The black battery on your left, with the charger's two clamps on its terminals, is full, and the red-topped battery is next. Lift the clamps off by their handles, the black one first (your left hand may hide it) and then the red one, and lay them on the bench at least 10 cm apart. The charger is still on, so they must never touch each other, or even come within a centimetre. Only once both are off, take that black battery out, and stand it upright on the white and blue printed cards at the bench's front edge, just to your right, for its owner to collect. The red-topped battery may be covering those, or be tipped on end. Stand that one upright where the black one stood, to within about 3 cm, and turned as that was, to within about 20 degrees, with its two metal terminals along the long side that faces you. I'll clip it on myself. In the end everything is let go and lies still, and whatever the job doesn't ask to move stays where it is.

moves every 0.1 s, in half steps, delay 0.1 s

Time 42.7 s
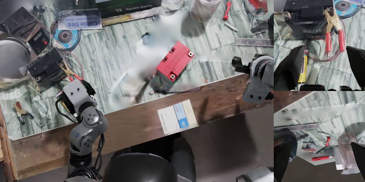C581 R572677292504593537403496522081e575626234 L442695280448555566583513554059e452684212

L523500511
L523500511504504502500
L521498511e524506505
L518498507e524506503
L514496505
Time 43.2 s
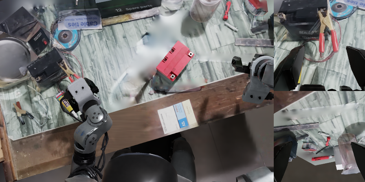C581 R572677292504593537403496522081e575626234 L444695282448553567583514554059e453684213

L508494504
L512496505
L512496505
L510496505
L508498502
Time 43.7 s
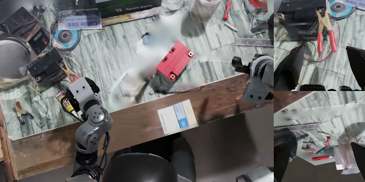C581 R572677292504593537403496522081e575626234 L445695282448553567583514554059e455685213

L506500500
L502500500
hold
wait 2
L496508506
L491518512
